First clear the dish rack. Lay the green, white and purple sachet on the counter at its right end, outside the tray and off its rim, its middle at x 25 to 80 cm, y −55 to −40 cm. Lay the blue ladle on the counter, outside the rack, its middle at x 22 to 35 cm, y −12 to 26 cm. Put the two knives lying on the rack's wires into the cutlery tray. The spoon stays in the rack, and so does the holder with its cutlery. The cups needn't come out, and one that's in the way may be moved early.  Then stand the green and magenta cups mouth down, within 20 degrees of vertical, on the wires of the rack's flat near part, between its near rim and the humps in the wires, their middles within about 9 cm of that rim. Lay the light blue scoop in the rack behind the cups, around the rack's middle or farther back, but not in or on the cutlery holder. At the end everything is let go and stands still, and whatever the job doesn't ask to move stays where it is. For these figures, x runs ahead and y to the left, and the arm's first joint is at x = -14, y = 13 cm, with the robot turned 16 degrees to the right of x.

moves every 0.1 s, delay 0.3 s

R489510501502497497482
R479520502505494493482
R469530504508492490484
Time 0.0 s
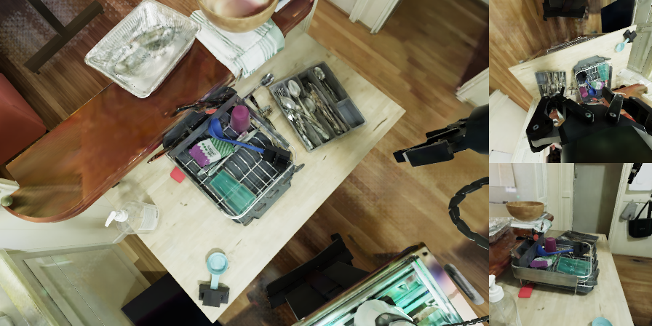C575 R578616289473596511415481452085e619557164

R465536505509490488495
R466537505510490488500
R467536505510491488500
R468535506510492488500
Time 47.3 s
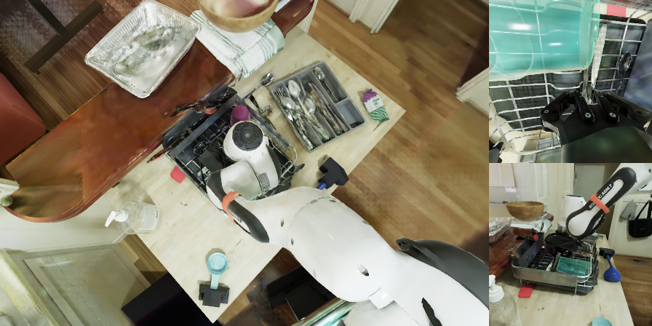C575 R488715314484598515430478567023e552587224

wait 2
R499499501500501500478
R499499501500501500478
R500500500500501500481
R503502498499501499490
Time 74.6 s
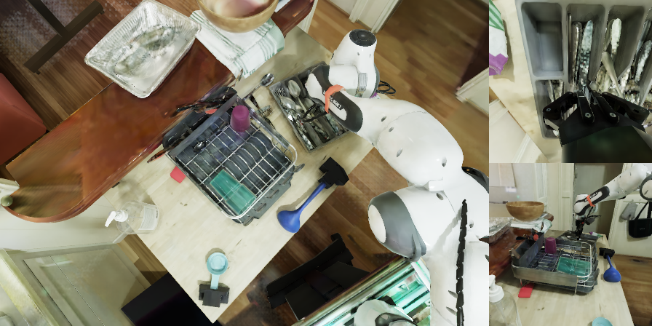C575 R573723369498600498412497453011e586615259

R501496509
R500494507
R499494504
R499496501
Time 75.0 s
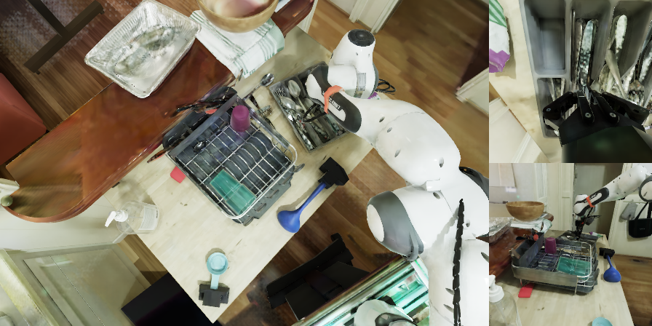C575 R573724371500600499412499452011e586617259

R499498498
R500499497
R500500497
R500500498
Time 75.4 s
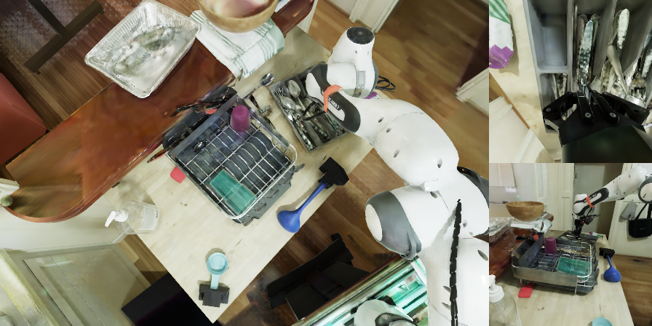C575 R573722373500600500412500453011e586618260

hold
hold
R500500499500500500514
R500500499500500500511
R500500499500500500511
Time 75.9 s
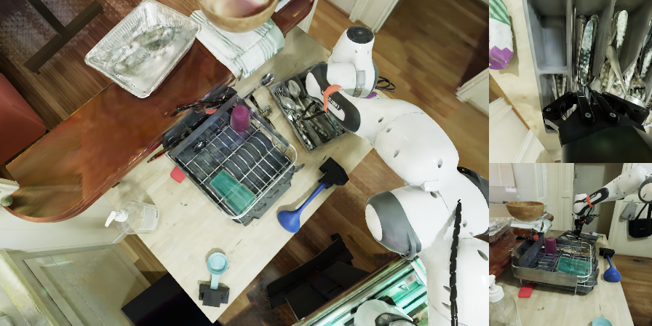C575 R573722373500600500412500453011e586618260

hold
hold
hold
hold
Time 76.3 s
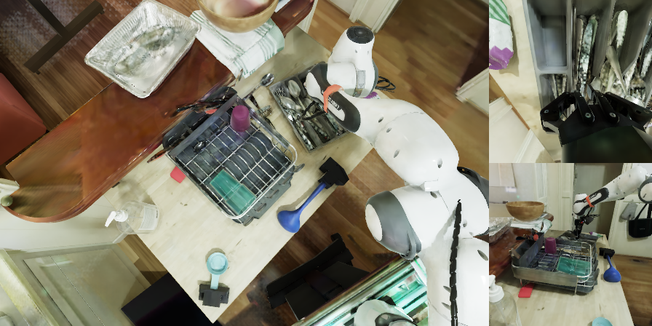C575 R573722373500600500412500453022e586617259

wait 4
R500483499
R500466499
R497444497
R494428494
R479428485500497501540
R464435476501494502540
